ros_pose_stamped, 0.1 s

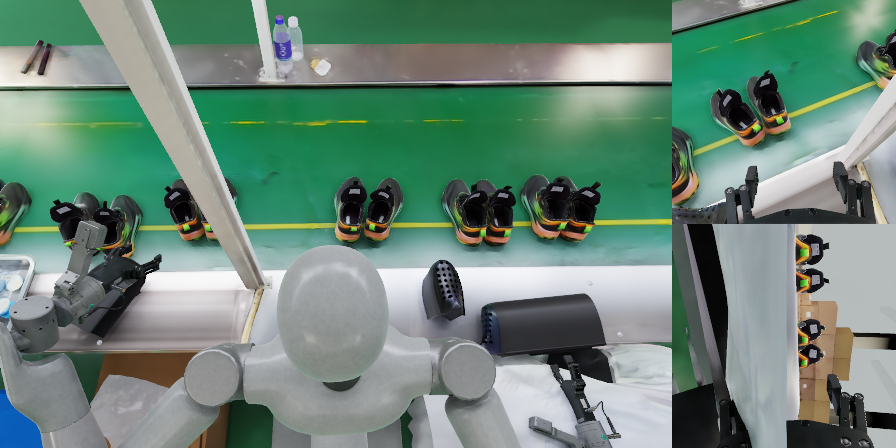R 35 -583 107, 98 8 -16, 16 2 99, 69. L 259 438 362, 76 -29 -58, -36 -93 -1, 70. Camera -106 14 1185, 47 -2 -88, -2 -100 1
right_pose: {position: {x: 0.0353, y: -0.5835, z: 0.1067}, orientation: {x: 0.515, y: 0.560, z: 0.475, w: 0.442}}
right_gripper: {position: 0.0695}
left_pose: {position: {x: 0.2593, y: 0.4379, z: 0.3625}, orientation: {x: 0.874, y: -0.163, z: 0.451, w: 0.080}}
left_gripper: {position: 0.0704}

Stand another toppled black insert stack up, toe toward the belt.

right_pose: {position: {x: 0.0359, y: -0.5824, z: 0.1012}, orientation: {x: 0.516, y: 0.561, z: 0.474, w: 0.441}}
right_gripper: {position: 0.0704}
